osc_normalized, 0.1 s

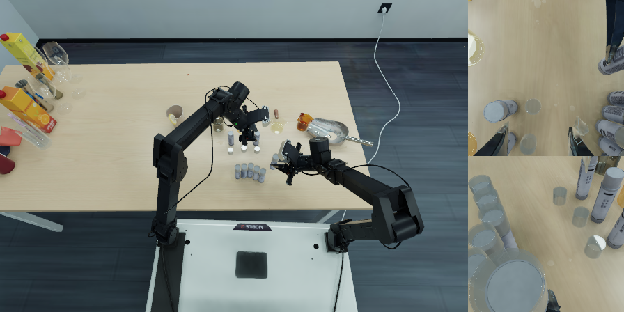R 269 -88 96, 25 82 -51, 95 -31 -3, 23. L 358 -8 153, -2 -56 -83, -100 0 3, 43. Camera -159 45 957, 47 3 -88, 3 -100 -1

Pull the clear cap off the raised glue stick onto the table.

[0.081, 0.025, 0.006, -0.005, -0.003, 0.031, 1.00, 0.000, 0.000, 0.000, 0.000, 0.000, 0.000, 0.01]
